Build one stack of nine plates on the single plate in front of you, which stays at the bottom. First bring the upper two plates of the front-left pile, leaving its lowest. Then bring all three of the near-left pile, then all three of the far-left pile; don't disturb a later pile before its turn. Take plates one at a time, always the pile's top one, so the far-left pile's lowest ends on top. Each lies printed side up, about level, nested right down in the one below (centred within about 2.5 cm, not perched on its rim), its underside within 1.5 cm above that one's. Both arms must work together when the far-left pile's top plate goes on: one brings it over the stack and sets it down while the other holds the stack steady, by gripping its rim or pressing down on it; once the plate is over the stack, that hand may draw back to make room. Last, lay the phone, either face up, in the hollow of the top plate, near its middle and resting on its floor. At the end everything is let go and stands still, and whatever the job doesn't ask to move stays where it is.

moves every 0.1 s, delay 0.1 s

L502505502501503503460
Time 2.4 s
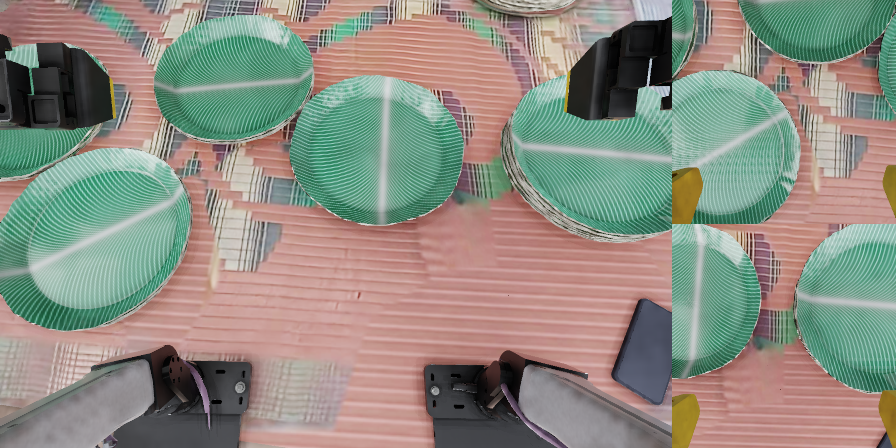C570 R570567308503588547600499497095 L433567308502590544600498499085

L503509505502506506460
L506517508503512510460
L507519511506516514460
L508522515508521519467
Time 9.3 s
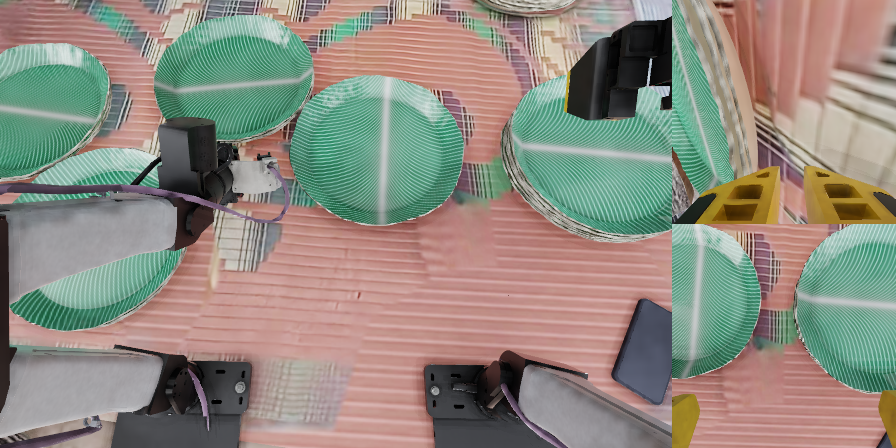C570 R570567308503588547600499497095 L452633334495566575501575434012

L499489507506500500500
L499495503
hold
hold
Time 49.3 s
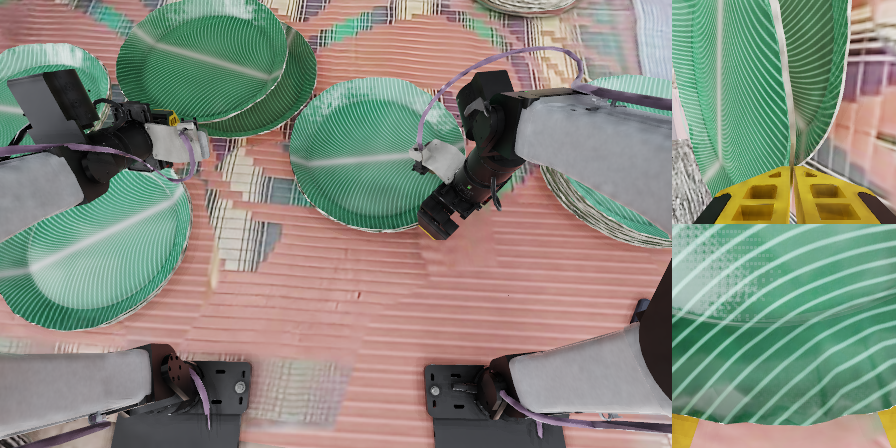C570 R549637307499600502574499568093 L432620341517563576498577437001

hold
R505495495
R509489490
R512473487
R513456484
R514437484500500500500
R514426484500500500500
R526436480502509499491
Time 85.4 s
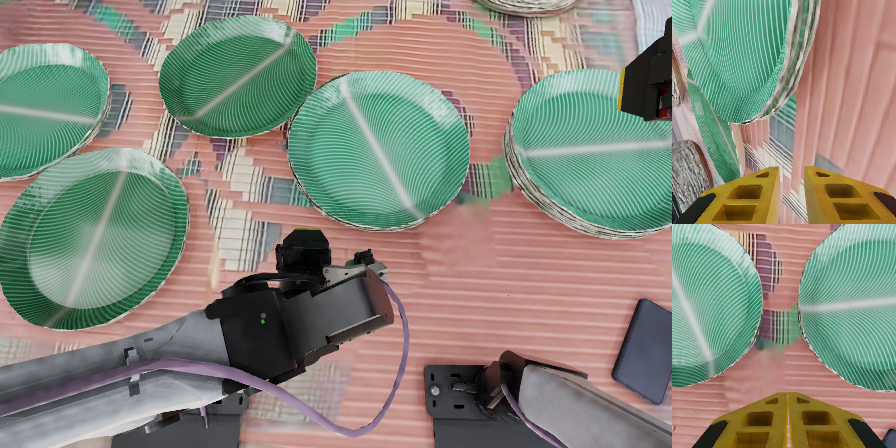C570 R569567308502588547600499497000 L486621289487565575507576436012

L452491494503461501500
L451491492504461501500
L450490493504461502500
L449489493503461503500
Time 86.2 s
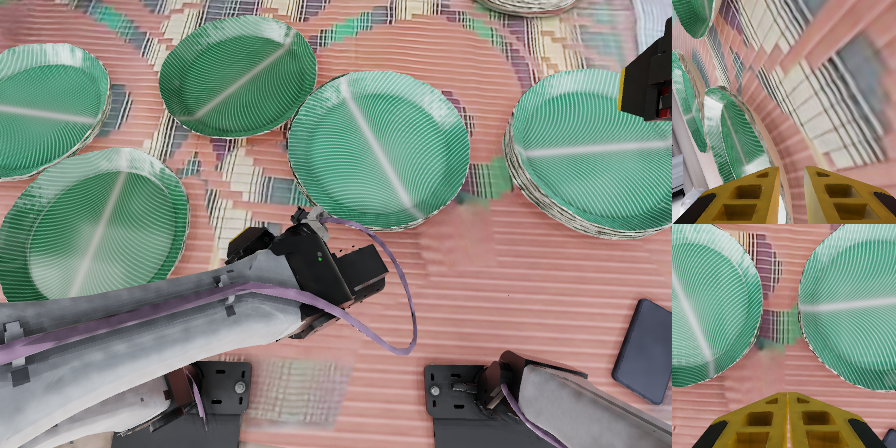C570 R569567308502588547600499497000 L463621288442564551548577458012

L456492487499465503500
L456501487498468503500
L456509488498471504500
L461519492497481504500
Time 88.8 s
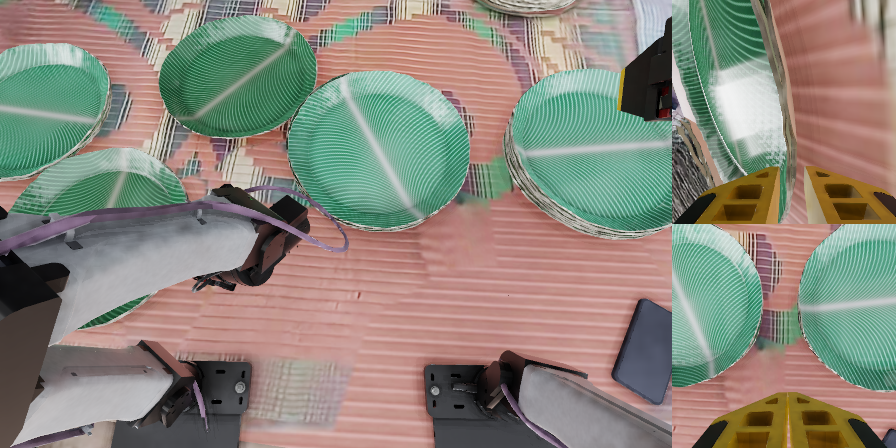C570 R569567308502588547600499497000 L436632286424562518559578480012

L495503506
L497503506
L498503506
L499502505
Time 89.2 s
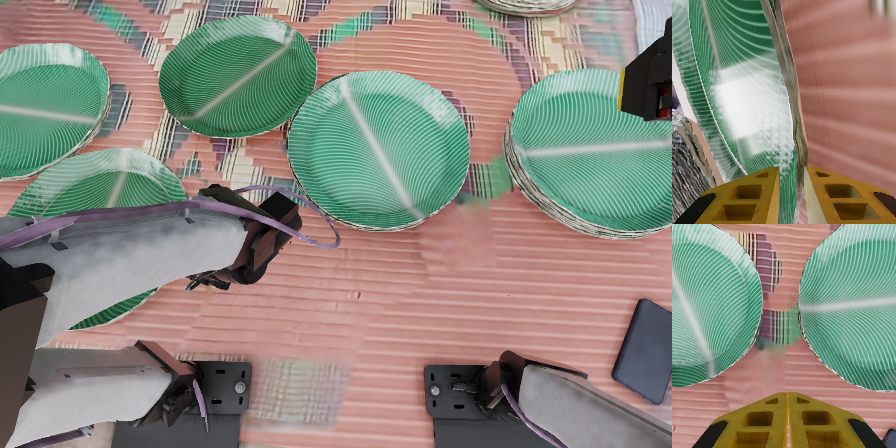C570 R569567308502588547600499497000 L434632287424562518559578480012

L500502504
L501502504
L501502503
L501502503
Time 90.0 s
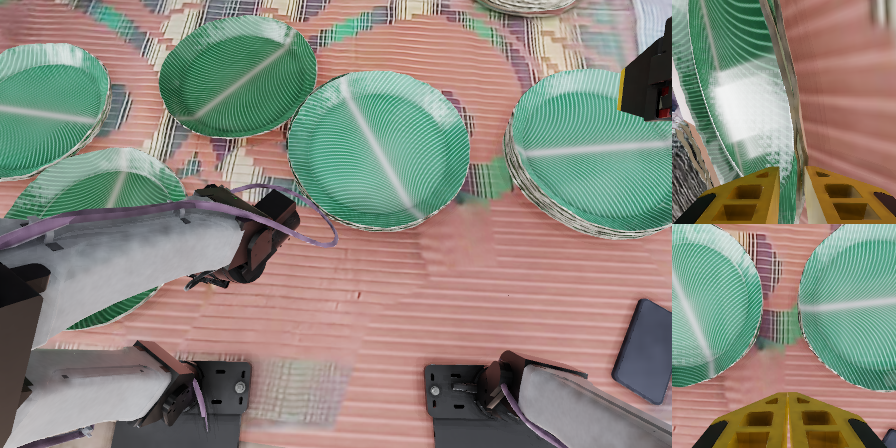C570 R569567308502588547600499497000 L434632288424562519559578481012

hold
L499500500
L498500501
L498500500
L497500500
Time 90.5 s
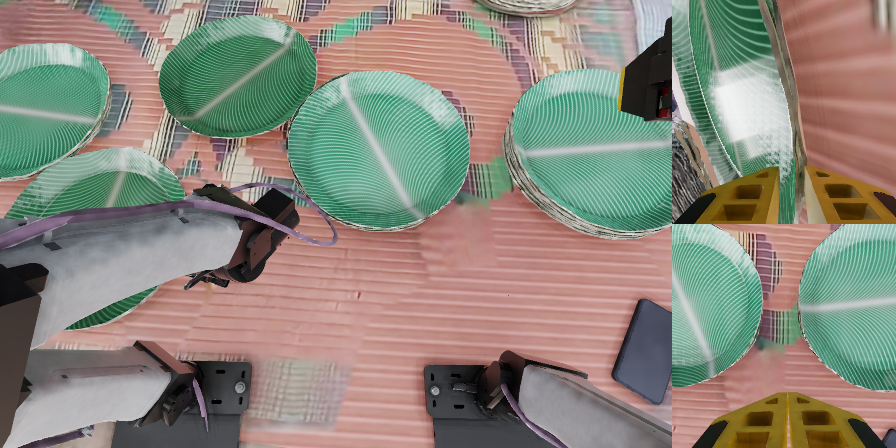C570 R569567308502588547600499497000 L434632288424563519560578481012

L498500500
hold
hold
hold
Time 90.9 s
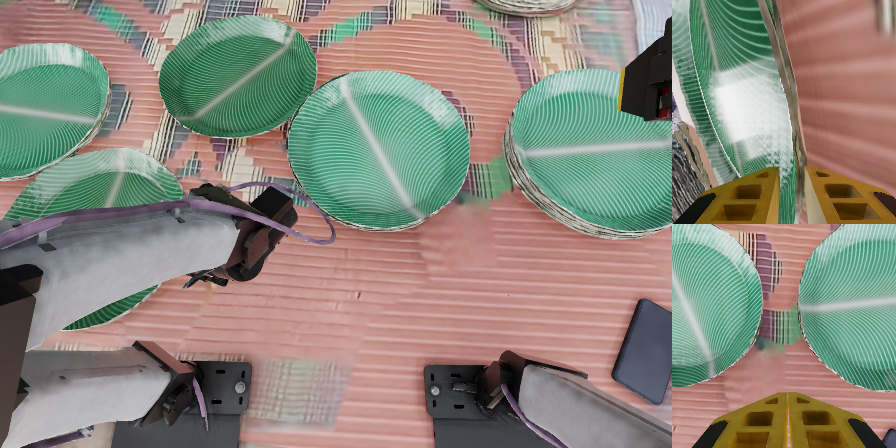C570 R569567308502588547600499497000 L434632288425563520560578481012

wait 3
L499500499500500500495
L500500499500500500495
L500500499500500500495
L501500500500500500496
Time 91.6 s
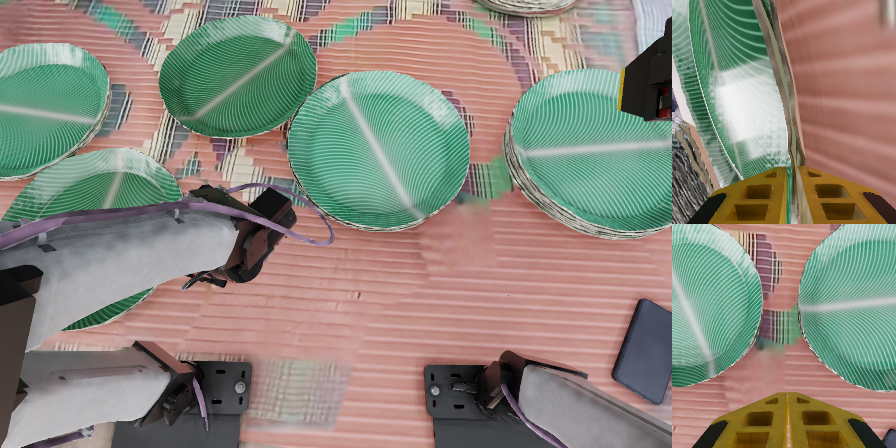C570 R569567308502588547600499497000 L433633288424562519559578481002

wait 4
L501500500500500500506
hold
hold
hold
L500495500
L500490500
L500490501
L501492502
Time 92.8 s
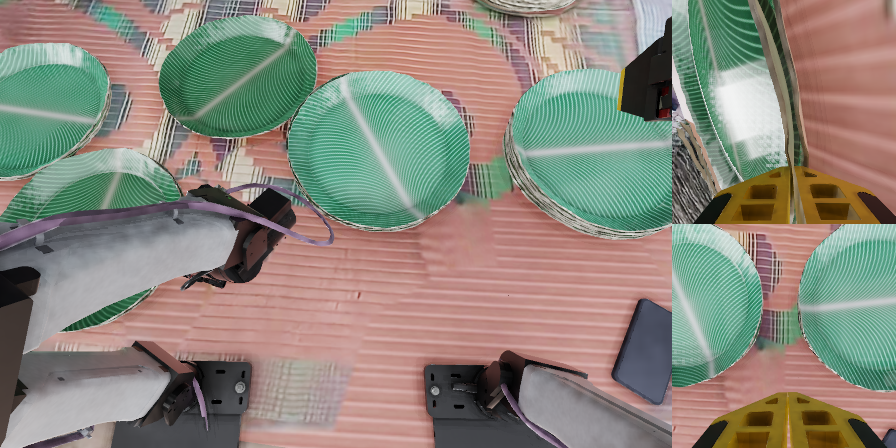C570 R569567308502588547600499497000 L433631288424562519559578481001

L501495502
L501497501
L501497502
L501498502
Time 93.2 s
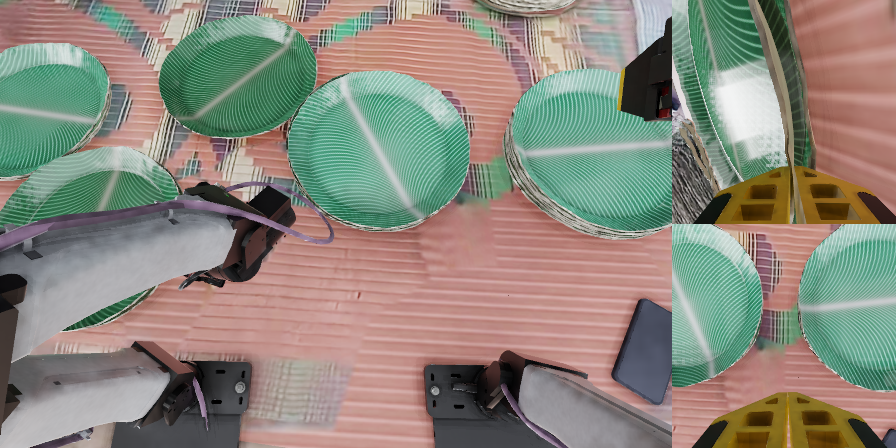C570 R569567308502588547600499497000 L433631287424562519559578480001

L501498502
L501498501
hold
hold
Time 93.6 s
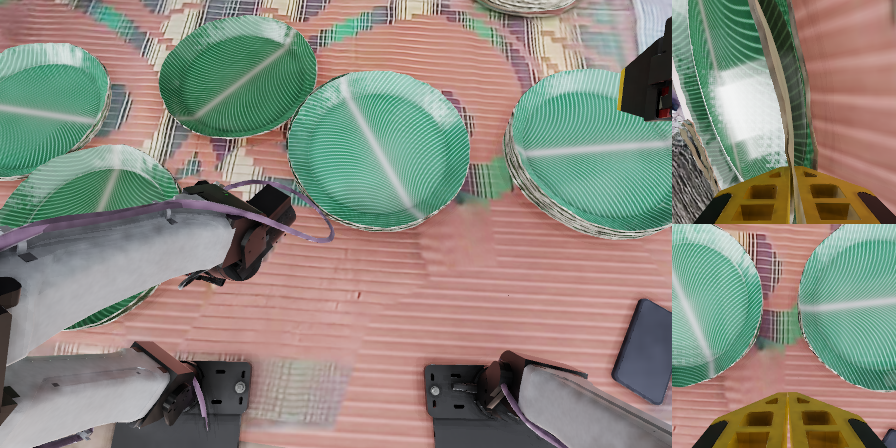C570 R569567308502588547600499497000 L433630288424562519559578481001

hold
hold
L503491496
L506482493
L508466489
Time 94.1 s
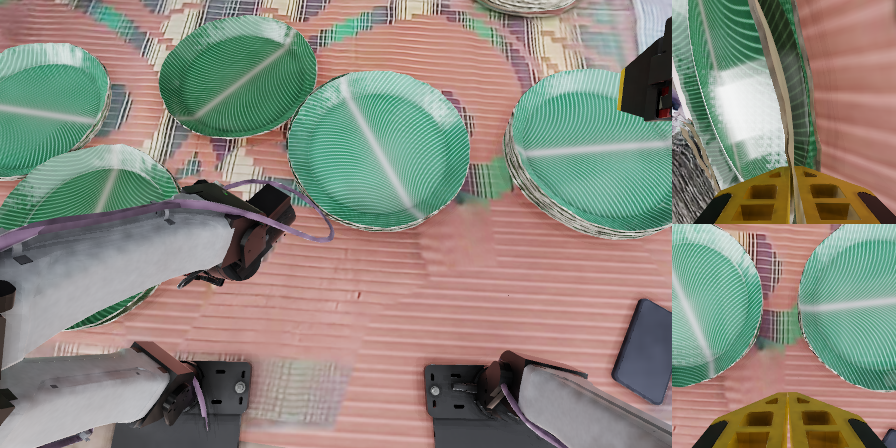C570 R569567308502588547600499497000 L434628288424562520559578481001

L507456486
L513453487498504500500
L519455489496511502500
L528472494495520503500
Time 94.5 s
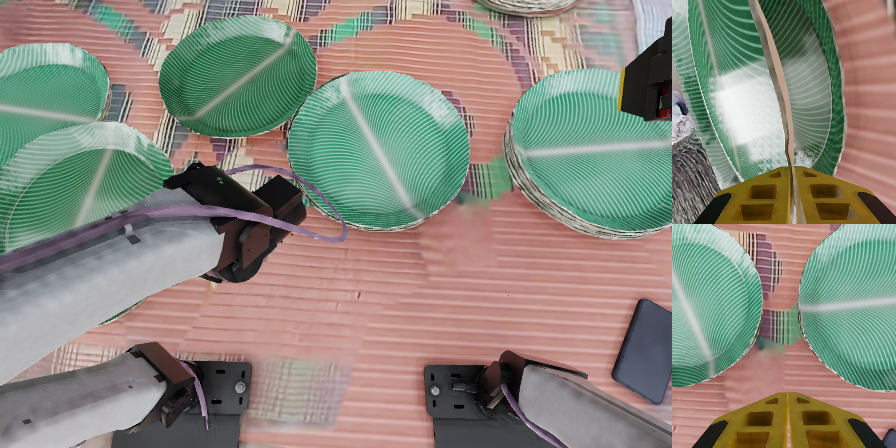C570 R569567308502588547600499497000 L442612288428563531559578478001

L532487499495525503500
L535498503496528503500
L539501509497530503500
L543501514499532502500
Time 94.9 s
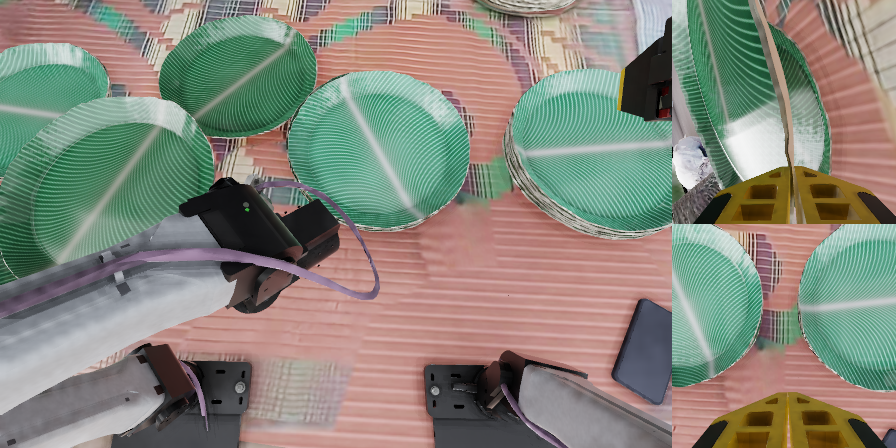C570 R569567308502588547600499497000 L454610288439563548548577459001

L545502517501533501500
L547501518502534501500
L548502518502535501500
L548503518502536502500
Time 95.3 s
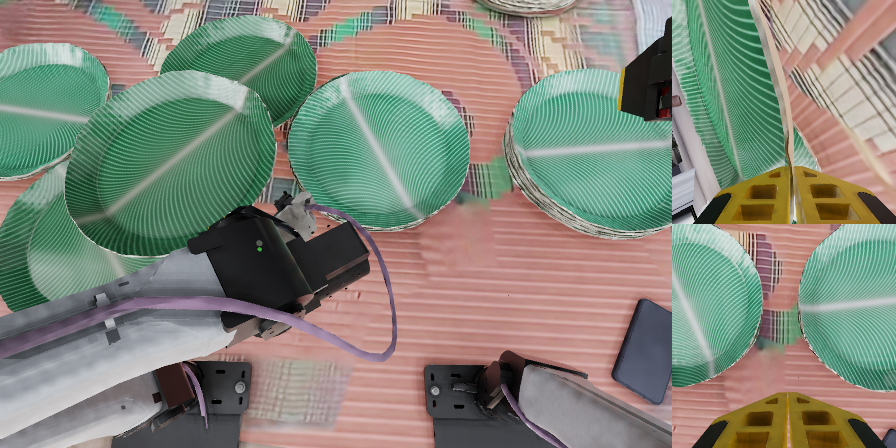C570 R569567308502588547600499497000 L466609291456564564534577446001

L550503518502536502500
L553502518502536501500
L556502518502537500500
L558503517502538499500
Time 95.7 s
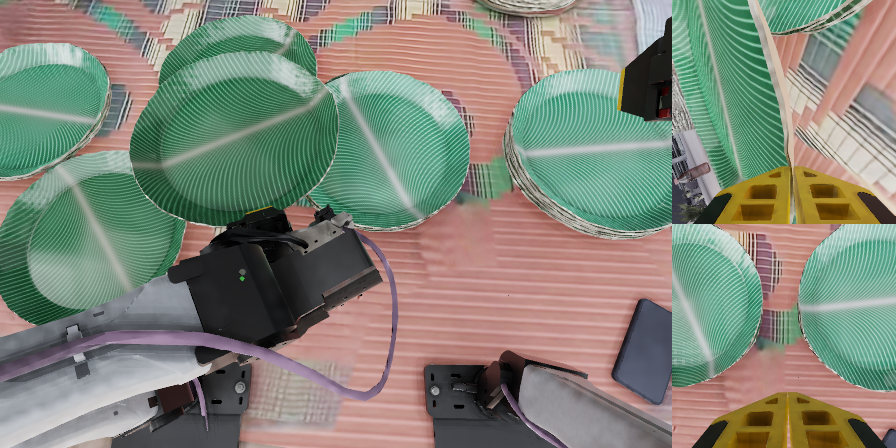C570 R569567308502588547600499497000 L480610295480562576508578438001

L560502516501538497500
L560504515501537496500
L558505514502535495500
L551511512502530495500
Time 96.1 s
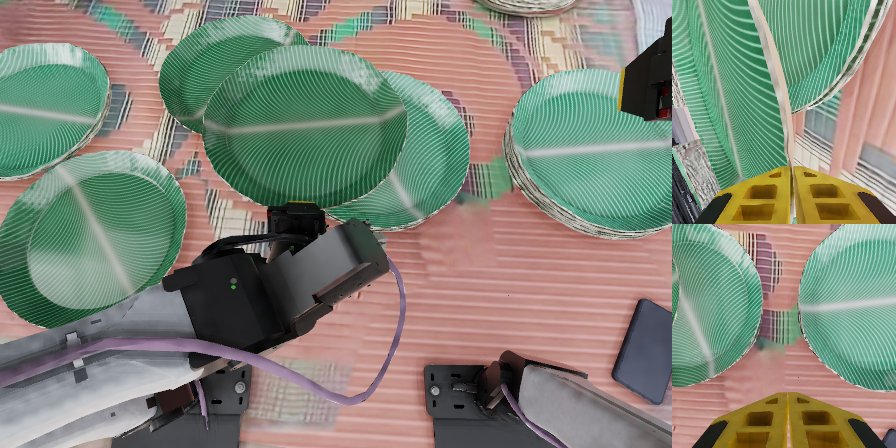C570 R569567308502588547600499497000 L492612298502563577489577437001

L547516510502527495500
L540516508502522494500
L534513507502518493500
L527504506502513492500
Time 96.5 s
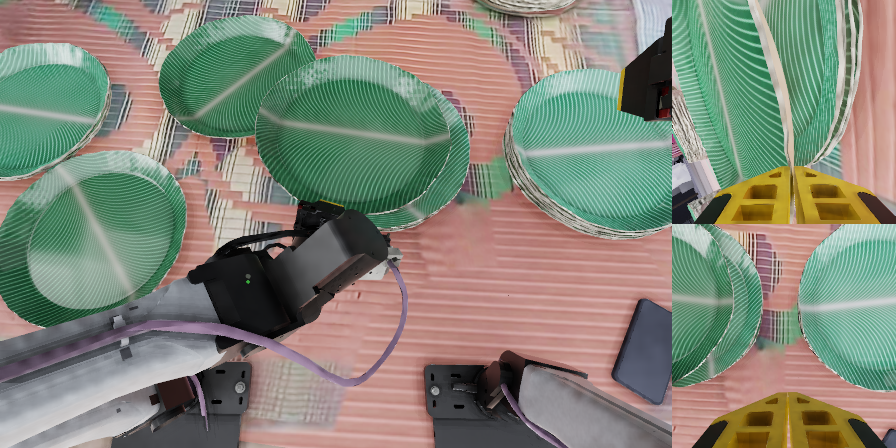C570 R569567308502588547600499497000 L500619299518565574474576440001

L522499505503508492500
L517497504502505493500
L513499503502504494500
L512500502501504494500
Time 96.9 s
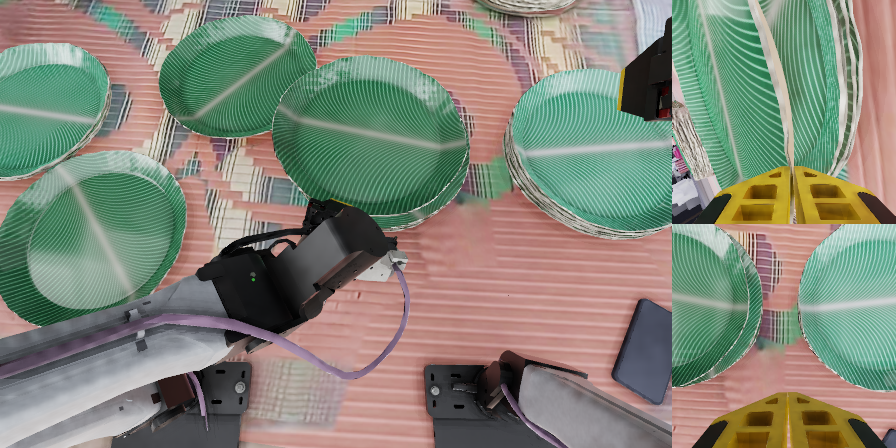C570 R569567308502588547600499497000 L502619299521564574473576441001

L512499502501503494500
L510499503501502494500
L508497503502501495500
L505496503502501496500
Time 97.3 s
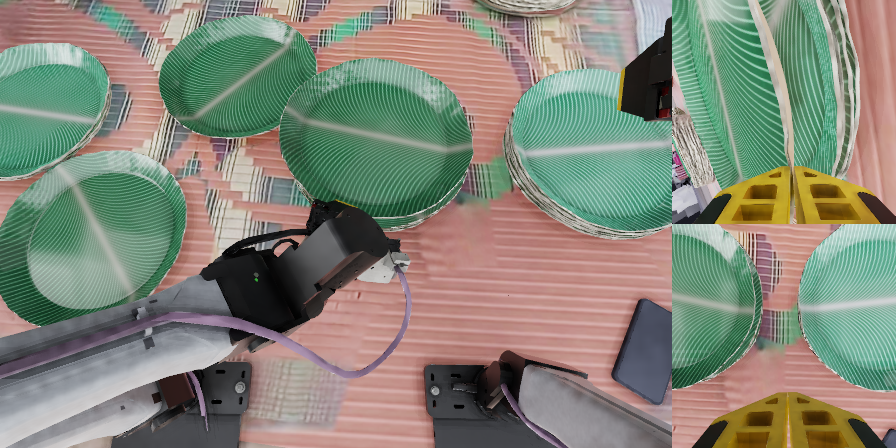C570 R569567308502588547600499497000 L505619299525563573474577442001

L503496503
L501498502
hold
hold
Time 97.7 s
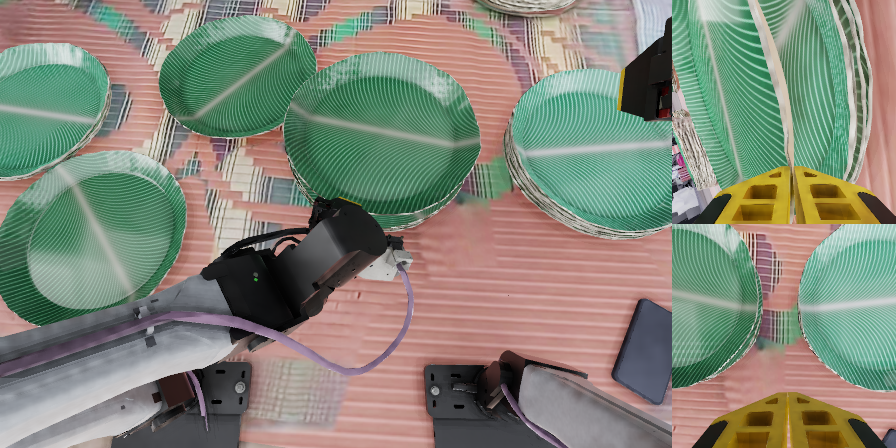C570 R569567308502588547600499497000 L506618300527562574476579443001

hold
hold
L499508500
L499516500
L499523501
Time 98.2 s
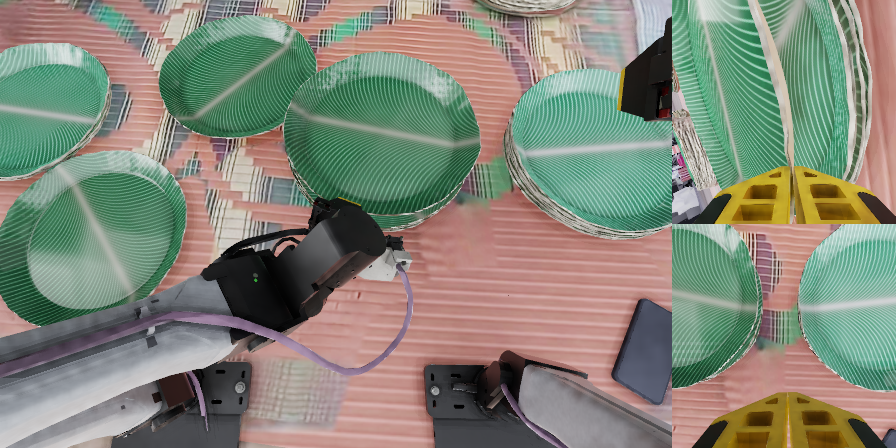C570 R569567308502588547600499497000 L505620300527562574475579443001

L500525502
L503517503
L505510503501500497500
L504504502
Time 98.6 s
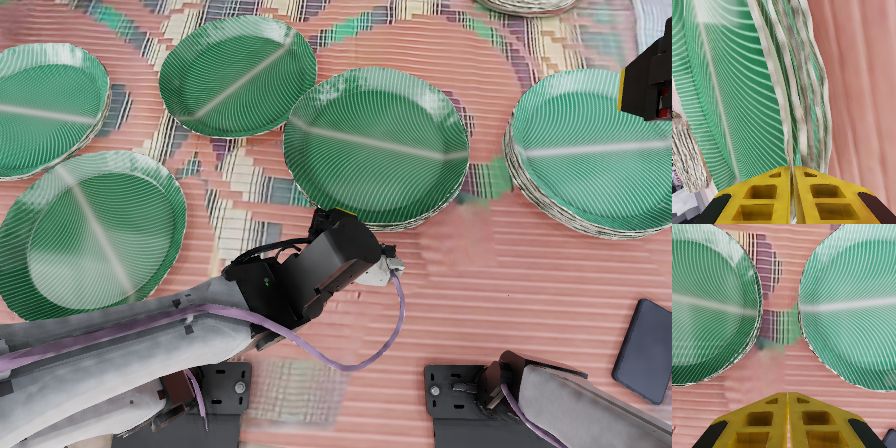C570 R569567308502588547600499497000 L505628300526563573474578443001

L502502501
L501501500500500499514
L501501500500500499512
L501501500499500500507
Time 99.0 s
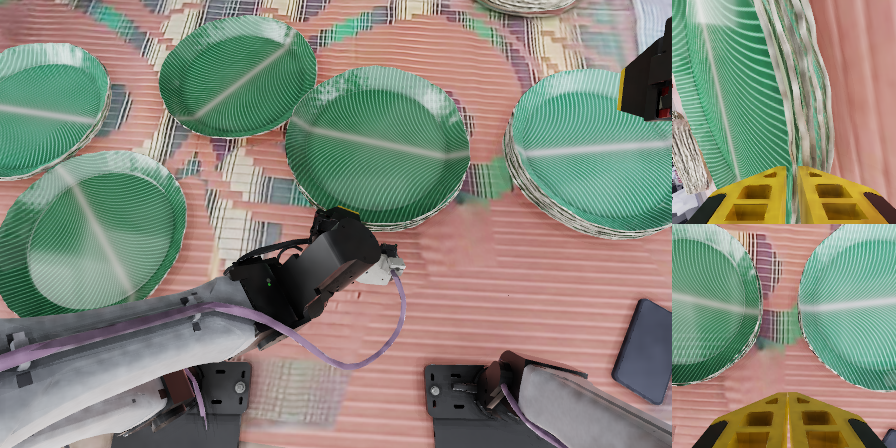C570 R569567308502588547600499497000 L506627301527561574476579444013

L499504499
L499504499
L499503499
L495499488
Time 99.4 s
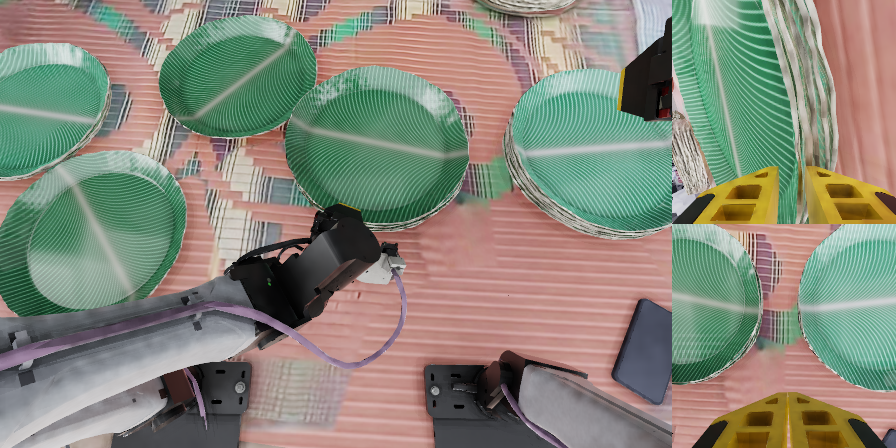C570 R569567308502588547600499497000 L505628301527562574476579443013

L491495478
L485479472500496500500
L480465471501491499500
L469469481501480499500
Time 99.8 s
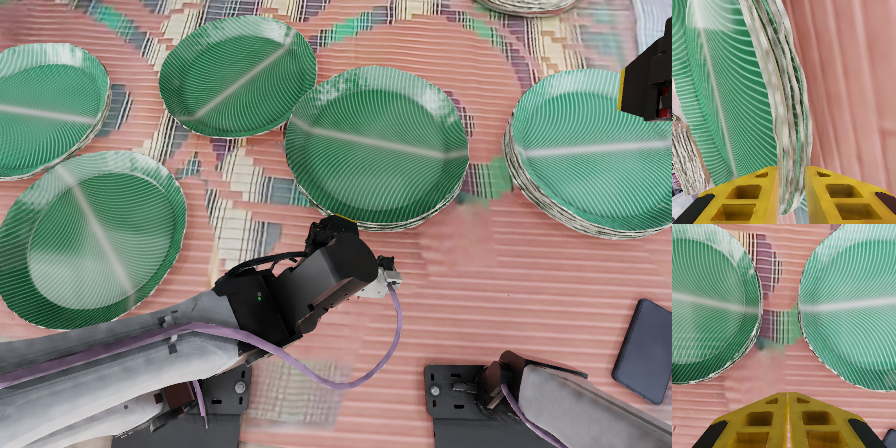C570 R569567308502588547600499497000 L502622292527562573477578442013

L460479489501471501500
L454491495500464502500
L450495496501461503500
L450495496502460502500
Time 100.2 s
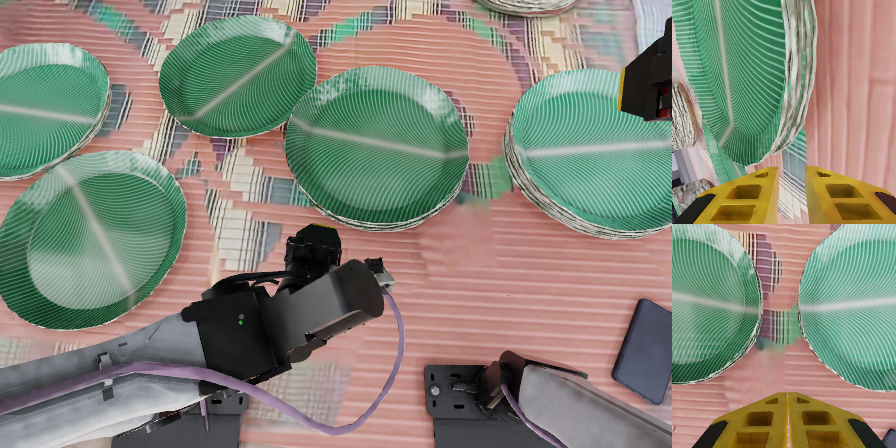C570 R569567308502588547600499497000 L492620290503565576495576435013

L451494496503460501500
L451493496504460501500
L451492495504460501500
L451491495505461501500
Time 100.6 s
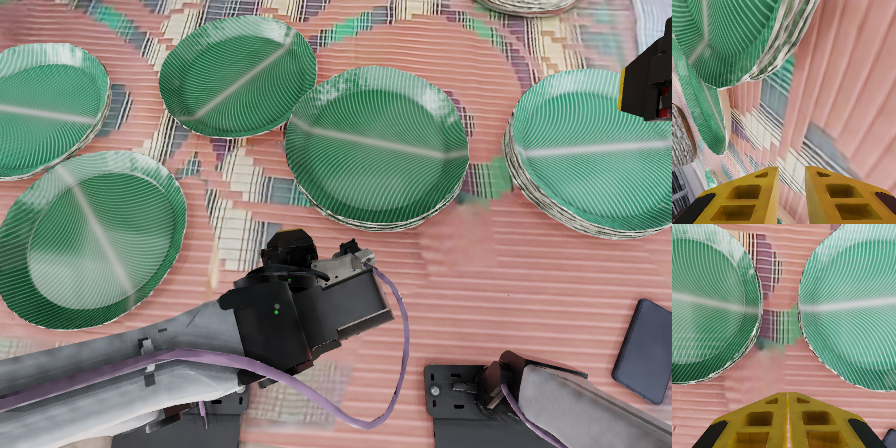C570 R569567308502588547600499497000 L481621289477566572515575436013

L451490495505461501500
L450489494505462502500
L452489493505462503500
L453490491503463503500
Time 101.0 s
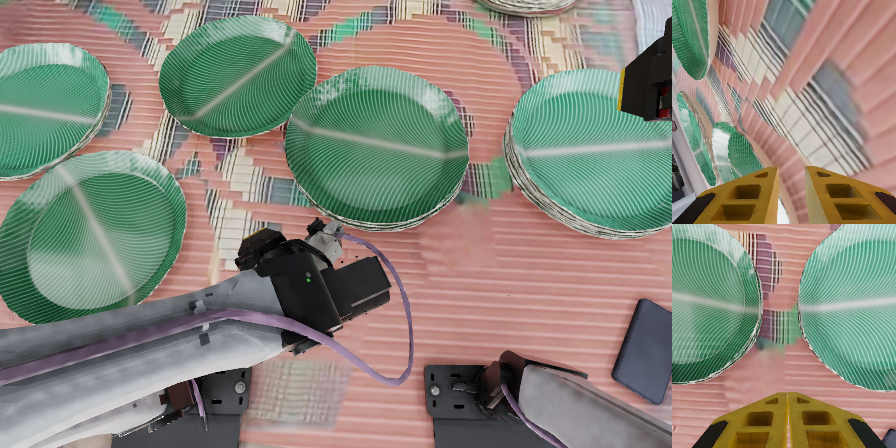C570 R569567308502588547600499497000 L466621288449565557541576450013

L455491490502463503500
L455492489501465503500
L457493489501466503500
L457502490500469503500
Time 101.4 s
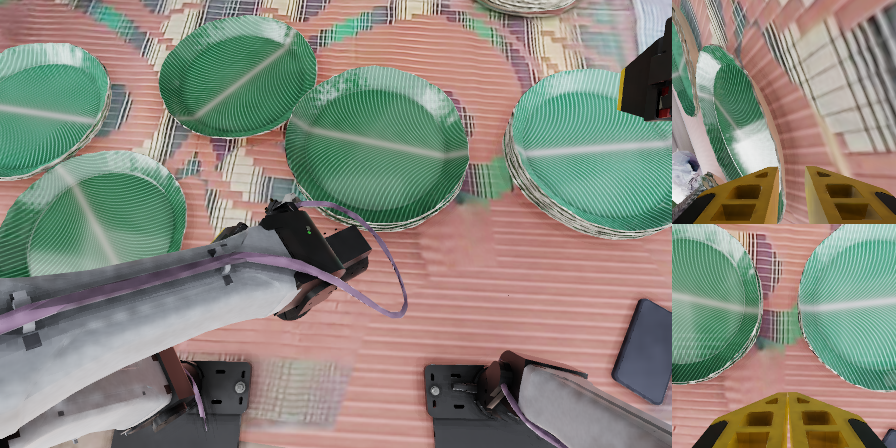C570 R569567308502588547600499497000 L455622287434565538556576468013

L458510491499472504500
L463520495499482504500
L467529497498491504500
L474525501499498503500
